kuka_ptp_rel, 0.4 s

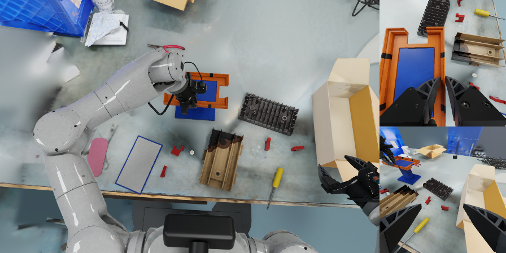R joints 11 57 -6 -128 55 31 47, 256 -423 242, 77 28 -58, 35 -94 2, 89. L joints -3 -59 5 -81 -35 43 -64, 469 19 169, 0 -35 -94, -100 2 -1, 21. Camera 99 18 1038, 31 2 -95, 5 -100 0

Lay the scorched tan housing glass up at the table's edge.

L: PTP_REL {A1 -1.15, A2 0.08, A3 0.30, A4 0.05, A5 -0.15, A6 0.16, A7 -0.95}
L: GRIP(23.6)
